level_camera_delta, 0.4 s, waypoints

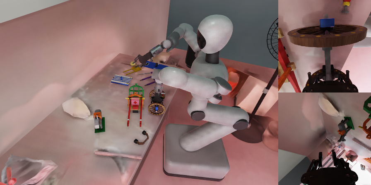R -25 667 1056, -84 42 -36, 54 76 -37, 26. L 136 951 939, -1 100 0, 99 1 -11, 12. Camera 1016, 0 66 75, 100 0 0

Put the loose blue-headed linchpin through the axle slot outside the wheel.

R500500500500500500499 L500500499500500499512
